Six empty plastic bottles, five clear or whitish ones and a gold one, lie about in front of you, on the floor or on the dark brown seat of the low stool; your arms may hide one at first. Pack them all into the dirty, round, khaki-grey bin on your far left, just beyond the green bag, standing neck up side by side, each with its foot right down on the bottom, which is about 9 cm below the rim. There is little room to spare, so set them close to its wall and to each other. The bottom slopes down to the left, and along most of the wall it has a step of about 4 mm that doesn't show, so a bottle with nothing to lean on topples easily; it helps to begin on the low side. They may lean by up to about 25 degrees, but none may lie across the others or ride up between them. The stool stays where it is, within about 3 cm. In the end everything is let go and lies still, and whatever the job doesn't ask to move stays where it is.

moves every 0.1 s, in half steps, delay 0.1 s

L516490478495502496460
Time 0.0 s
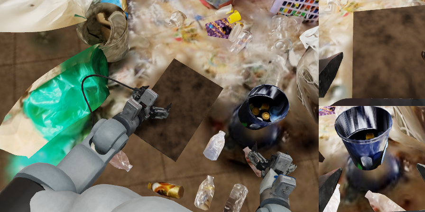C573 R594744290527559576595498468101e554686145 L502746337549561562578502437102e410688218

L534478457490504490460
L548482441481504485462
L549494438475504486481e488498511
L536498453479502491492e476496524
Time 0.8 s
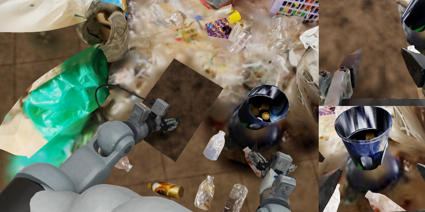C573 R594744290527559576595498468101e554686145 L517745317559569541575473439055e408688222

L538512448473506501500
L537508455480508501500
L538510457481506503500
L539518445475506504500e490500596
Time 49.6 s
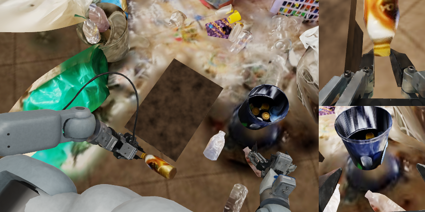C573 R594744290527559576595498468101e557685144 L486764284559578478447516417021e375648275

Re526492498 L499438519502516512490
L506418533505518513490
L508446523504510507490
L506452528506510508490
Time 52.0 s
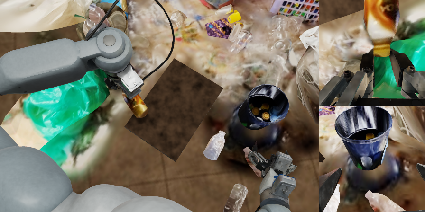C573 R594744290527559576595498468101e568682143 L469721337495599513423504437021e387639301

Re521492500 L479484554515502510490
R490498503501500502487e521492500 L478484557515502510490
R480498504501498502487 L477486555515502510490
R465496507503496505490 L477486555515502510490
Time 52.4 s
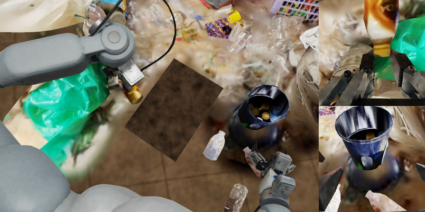C573 R592744290526559576595499468091e569681144 L465718348488596523421505439021e389636304

R459494508503496505500 L477486555515502510490
R458512506501498515500 L478486557515502510490
R464530501500502525500 L479488554513502511490
R474542498497506529500 L481490553513504511490
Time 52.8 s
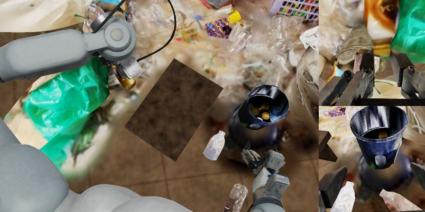C573 R584745292519560577595510470089e568682144 L461716359481592533420505440021e390634306

R478542498498508526500 L480490556513504511490
R476538497497508524500e496508509 L479492554512502510490
R473538496495508525500e500506509 L479490554514502509490e507486510
R471536497495508521500 L479492554514504509490e507484510
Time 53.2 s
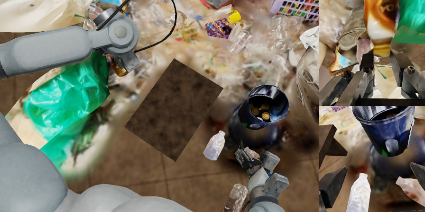C573 R579753291511565575590526464089e564684146 L457715370476587542418505443021e392633308

R469538496494508519500 L477490555513504511490
R463538495492506515500 L475492556513502511490
R466534495490506512500e497510515 L480492556512502510490
R464532496486506508500e500512518 L479494554510502510490
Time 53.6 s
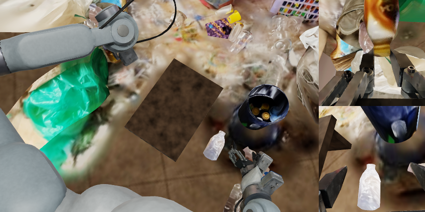C573 R572759291507569572584534458089e561687148 L452713381470581551416504445021e394632310

R464530496486504503500 L479494554511500512490e515490515
R459528499486502503500 L479496554512498510490e516488517
R460532497486502503500 L476494558511496508490
R461530498483502498500e505516531 L475494556510494506490
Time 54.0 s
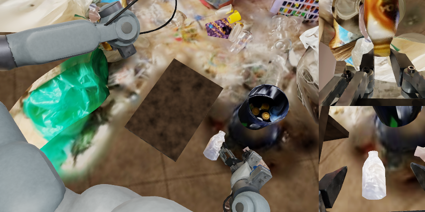C573 R566764290508576565583531453089e559690152 L449713391465575556416502445021e397631312

R461530496480500492500e513518538 L478494557509494504490
R473516501488498495500 L485496535504496503490
R478516501489498497500 L485498531503492501490
R480522497486498496500e518510529 L488500533504492500490
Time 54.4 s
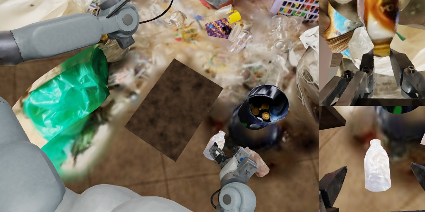C573 R560769290511582556584523450089e560693158 L445712400461572558419502442021e400631315

R475520500488498495500e529508532 L487498536504492500490e517490516
R488512499493498495500 L492496523503494501490e511484512
R488512499494498497500 L492496520503494501490
R490512498492500498500e525502521 L493500517502494499490
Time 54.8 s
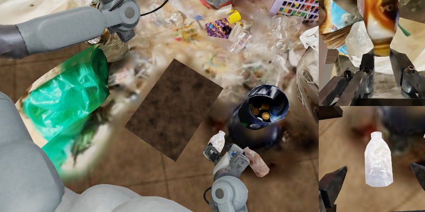C573 R557772290513585551585517450089e563694163 L443713405458570557422504438021e402631317

R487512498493498499500e533500523 L491500518502494499490
R495510498496498497500 L493498517
R494512497494500497500 L495498516501496497490e509486509
R491512496494500497500e523500522 L495498516503494496490e510484510
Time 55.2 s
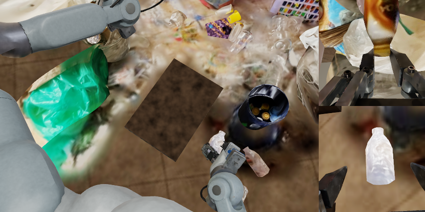C573 R555774290514587548585514449089e566695167 L442714407457570556424504435021e404631318

R491510500495498498500e534498525 L494496519504496500490
R499508498 L497498511
R501504497 L497498504
R502504495 L501496502
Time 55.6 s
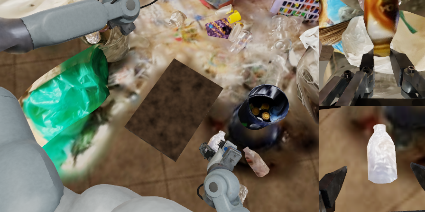C573 R553775291514587546586513450089e568695170 L441713409456569557425506434021e405629319

R502504495 L501496502
R502504495
R502504495
R500502496
R501502497
hold
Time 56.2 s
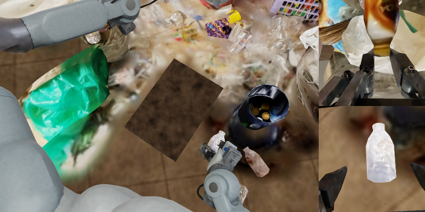C573 R553775290514588546586512450089e569695170 L441713410456569557425506434021e406630319

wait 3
L502528499499498498490
L505558497501496497490
L506578494
Re531492511 L506580494
Re536492513 L500554496
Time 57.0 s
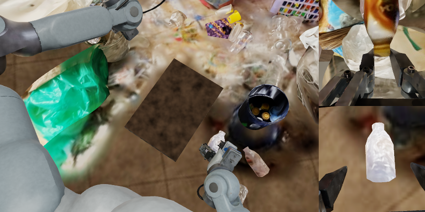C573 R553775290514588546585513449089e569695170 L443725410456570557426508433021e409634320

R505522509 L499550498
R502546512502500499500 L499556503
R509556513 L498558501
R511550512501502497500 L494544501
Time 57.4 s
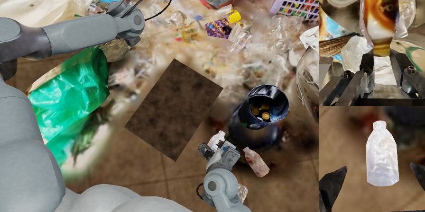C573 R553782292514587546586513450089e572695173 L443735410456570557426507433021e412638321

R509538513 L495530503
R507532510e513500520 L497524506
R507524510e515500519 L495518507
R506520508 L493514508
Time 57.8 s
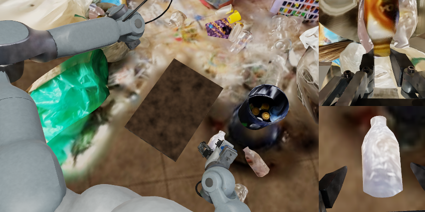C573 R555789294515587547586512450089e571696176 L442739411456570557426507433021e415641321

R505518504 L495514507
R504510503 L499510503
R505508504 L499508503
R504510507 L499510503
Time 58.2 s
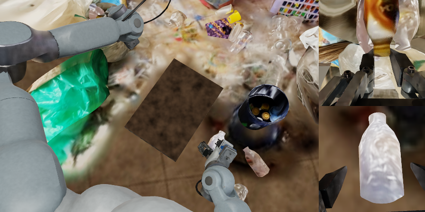C573 R555791295515587546585512449089e571696178 L441741412455569556426507433021e415642321

R504512507 L499512503
R507512505 L499512503
R507506505501500497460 L501508502500498500518e502516495
R506500503503500496460 L503506501500498500518e500514496
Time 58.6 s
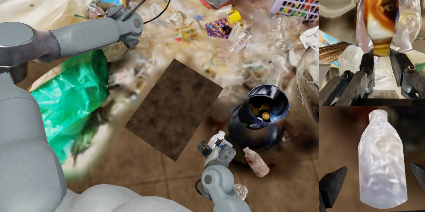C573 R555794295515587546585512449079e571697179 L441742413455569557426507433022e416643321

R505498504502500499460 L503506496499500498515
R504498503502500499460 L501504497499500498505
R504498500500500500460
R505498502500500500460
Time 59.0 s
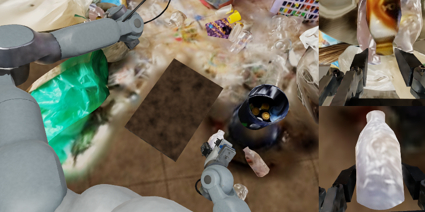C573 R555794296515587547586512450058e571697179 L441743413456570556426507433037e416644321

R504500500500500500460
hold
hold
hold
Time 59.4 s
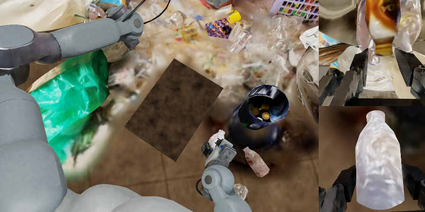C573 R555794296515587547586512450058e572696180 L441743413456570556426507433037e416644320

hold
hold
R497476504506502499490 L515478481
R497452506512504496490 L529456462
R494438514519504497490 L555438450500516500500
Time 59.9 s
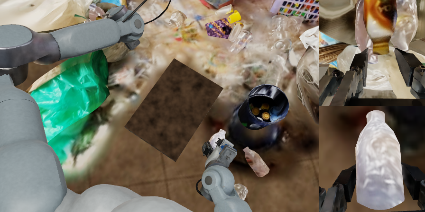C573 R555789296517585550585513449058e572696178 L443739409455570556427507432037e413642320

R495438521523504497490 L568434444499530498500
R497440524528504497490 L567442439493524488517
R494442528529504496490 L570448440489514479517
R494444528528504497490 L560452455488502473513
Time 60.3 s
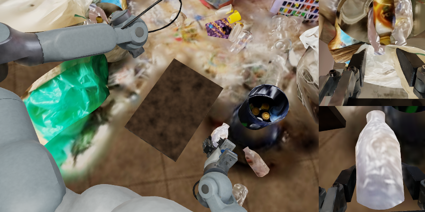C573 R556777302521574564583521449058e572695173 L455728398468575558419510443050e406636318

R493446529529504498490 L550460462484494470500
R495440532530504497490e482502483 L542466469484488470500
R491440534529502496490e479504486 L542466473484488470500
R492460523517502498490 L526478484491494482500
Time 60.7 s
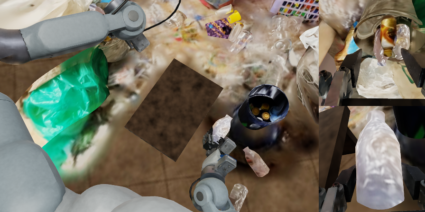C573 R555765309525558578582530451058e570695170 L465722390482587546426519435054e402633316

R490460524516498496490 L521478489492494484500
R487444532522496495490 L530482475484490479500
R485454526519496497490 L524480485491492482500
R483452527518494495490 L526480484489492483500
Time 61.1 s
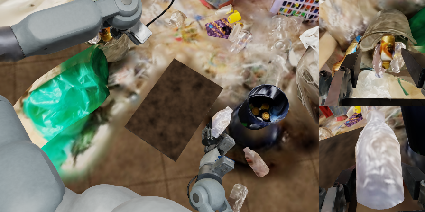C573 R553757313525548584583534456058e569695170 L470718387491592538433523430054e400632315

R480442535523492492490 L532482471483490477500
R485456526518494495490 L521482484489492483500
R483462523517490493490 L521484484489492483500
R478454527522486491490 L534484471481490476500
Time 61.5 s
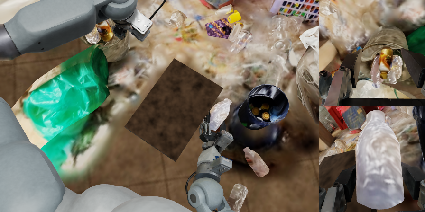C573 R550747319522535591587536465058e570695171 L476716381502596528440523423054e398631314

R477450530524484490490 L539478470479486473500e494490497
R478458527523484488490 L536480474477486474500e494490497
R478462523523482488490 L535482472478488475500
R477468521521482489490 L536482474478486475500
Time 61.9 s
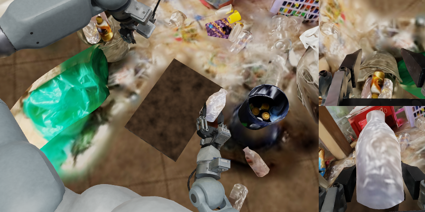C573 R545737325513517598592534482058e572695173 L485712374520597512452520415054e397631313

R478472518520482487490e506500511 L539482470476486476500
R478472518522480486490e502502512 L539486470476488476500
R480474517521482489490 L540488469476488476500
R483474518521482489490 L540488469474488477500
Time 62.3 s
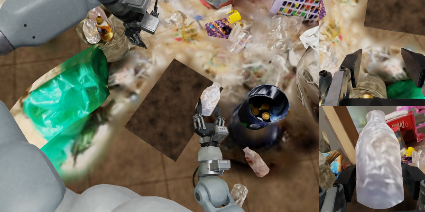C573 R541731328501502600596529499058e574695177 L494708367537593497463512408054e397632312

R476476519520480487490 L542488469474488477500
R476480519519480485490 L543488470474488477500
R475480525520480487490e489510531 L542492469473488478500
R473478530519480490490e482512534 L542492469473486478500
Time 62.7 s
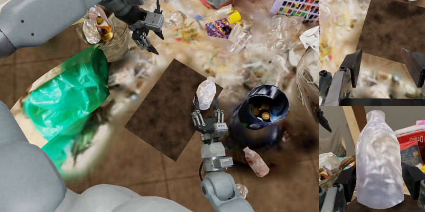C573 R535726332485487598597519517058e575695182 L503705360552584484472499404054e397635312

R487488523512488493490 L542492469471486479500
R497494515506494494490 L543492466472488481500
R496500505 L544494468472490481500
R496498502e480506492 L545494465472490481500
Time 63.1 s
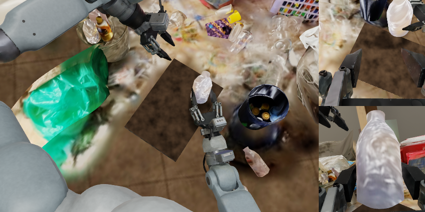C573 R534724335479482596596515523058e573697186 L513703353566570473479483404054e398639311

R496500500e474508489 L526500481483494489500
R497504499 L520500483487496493500
R497504499 L526494481486496491500e505504502
R495504498 L528498476486496491500
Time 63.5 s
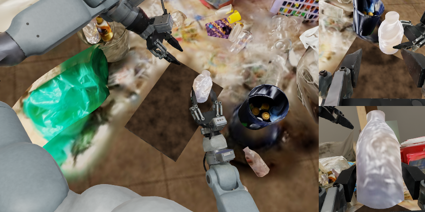C573 R533723336479481596596515524058e571698185 L519701349573561468482472406054e399642311

L515504485491498496500
Re479506491 L513504486494500497500
Re476506490 L516500487494502497500
L515500485
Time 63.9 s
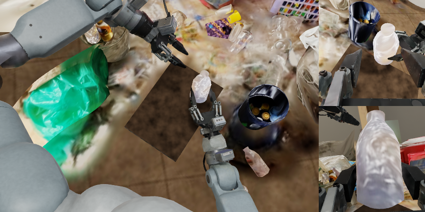C573 R533724336479482596596515524058e570698184 L522702346575557466482468407054e400643311

L512500489496500497500
L512500489496500497500
L513500486496500497500
L514498488496500497500
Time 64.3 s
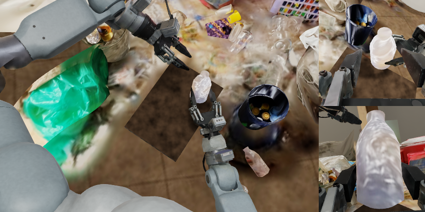C573 R533724336479482596596515524058e568698184 L524702345576554465481466408054e401644312

Re483504493 L509500491
Re486504494 L504500495
hold
hold
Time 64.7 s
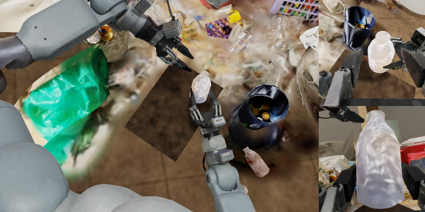C573 R533724335479482596596515524058e567699183 L525702344576554464481465408054e402645312

hold
L520508487
L535514477502502499500
L533514473
L525514482500502500491
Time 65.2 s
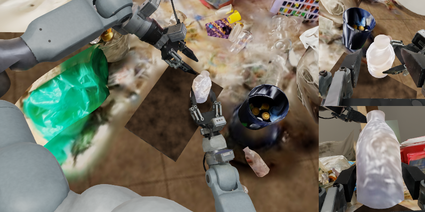C573 R533724336479482596596515524058e567699183 L530703341577553464480466408054e403646312

L520518487500502500491
L518518486500502500493
L513516491
L506510494
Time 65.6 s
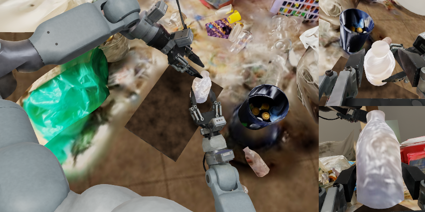C573 R533724335479482596596515524058e567699183 L534705339577553464480466408046e405648313

L506510494
L508512494
L511512492
L510512493
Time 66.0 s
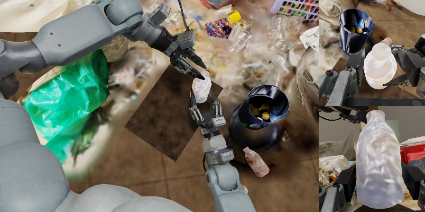C573 R533724335479482596596515524058e567699183 L536706338577553464480466408046e406649313

L506510494
L502508495500500500460
L499506498500500500460e500490504
L497504499501502502466e500490504
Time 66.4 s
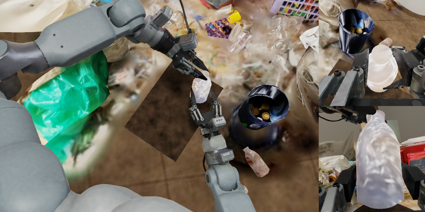C573 R533724335479482596596515524058e567699183 L537708337577553464480466408026e407650313

L497504499501502502476
L497502499500500500476
L499502498500500500476
hold
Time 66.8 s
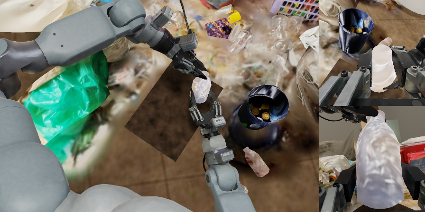C573 R533724335479482596596515524058e567699183 L537708337577553463479467408025e407649314

hold
hold
hold
R502498499500500500531
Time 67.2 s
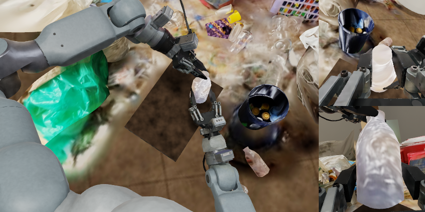C573 R533724335479482596596515524058e567699183 L537708337576553463479467408025e407649314

R502498499500500500531
R500498500500500500527
R502502499500500500510
hold
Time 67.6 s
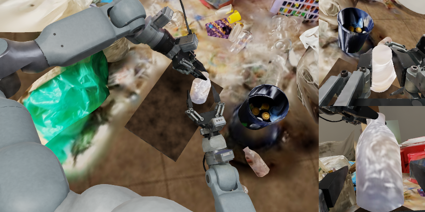C573 R533723335479482596596515524087e567699183 L537708337576553463479467408025e407649314

hold
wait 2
R505504479 L486494521499496503490
R510508459 L473490539500494504490
R512514446498498505500 L463492549502486508490
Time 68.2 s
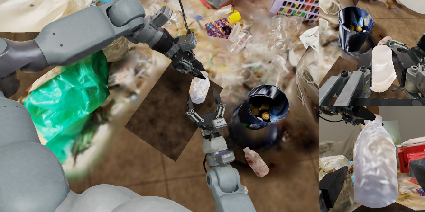C573 R534725332479482596596514524087e567698181 L534708340576554464481466408025e406647313

R513514448498496510500 L460498544502482512490
R515518451499492516500e490494464 L457502534501476515490
R516522453498490522500e481498469 L457504530500472518490
R523528454498492522500 L454506524500470518490
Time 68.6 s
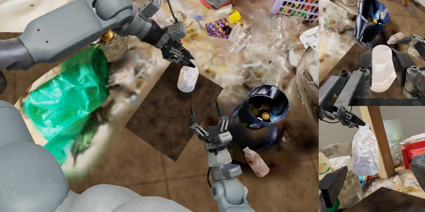C573 R537728321475480595592525529087e568697174 L525708349574563478502466406025e399643311

R521528455500492518500 L456506523502470517490
R520532453501494515500e477502483 L453508523502470517490e462466479
R519534454500494513500e464504483 L455506522502470517490e466462482
R521534455498498513500 L453508523504468516490
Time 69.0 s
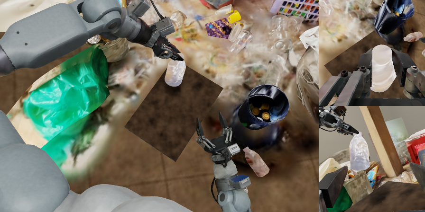C573 R540732312472475593586536535087e566696170 L515710356569573497528469409025e392638306

R525534457496500509500 L455508522503468514490
R519532454495500507500e473498474 L454508520503468514490
R520532453493500508500e464498471 L455506522505466513490
R521532455488504504500 L454506520506466511490
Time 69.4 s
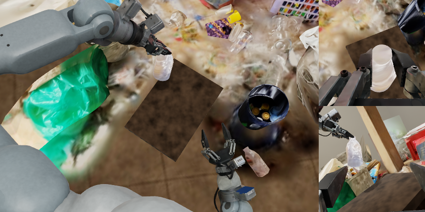C573 R544738303473476593584542535087e562695165 L505711362559579516554476419025e386633302

R522532457486506499500 L456508519506468511490
R517528455485506497500 L454506524506466511490
R513528457484506499500e470484452 L457504525506466508490
R513528457480506497500e462480445 L454504524508466507490e489480492
